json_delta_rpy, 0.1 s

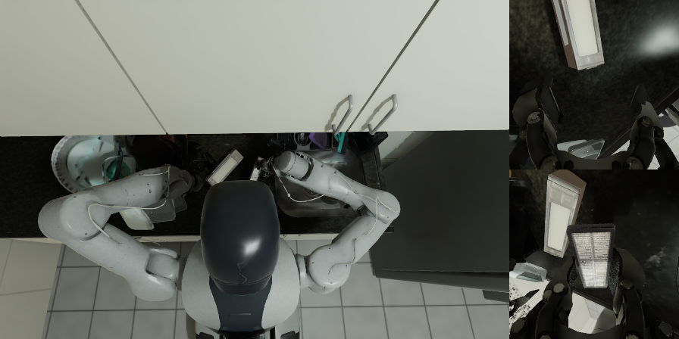R 413 -62 286, 28 49 -82, -19 -81 -55, 39. L 349 157 303, 27 -33 -91, -77 -64 0, 85. Camera 21 -40 1379, 33 0 -94, -2 -100 0

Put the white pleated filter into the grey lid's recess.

{"right": {"position": {"x": 2.5, "y": 21.3, "z": -4.3}, "rotation": {"roll": 1.7, "pitch": 2.1, "yaw": -3.2}, "grip": 0.00}}
